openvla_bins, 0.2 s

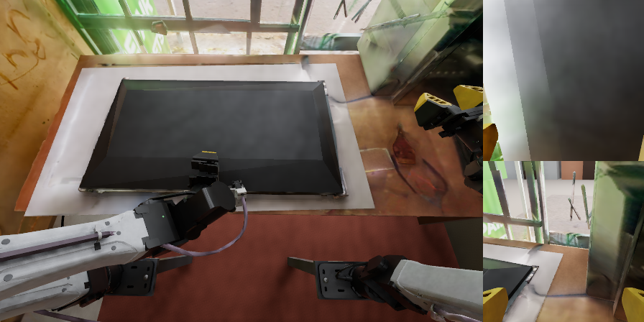R 443 -145 447, -24 -86 45, 97 -23 9, 81. L -78 37 540, 13 -47 87, -3 88 48, 93. Camera 564, 0 -39 -92

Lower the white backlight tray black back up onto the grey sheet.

128 128 128 128 128 128 218 127 137 125 126 128 128 253
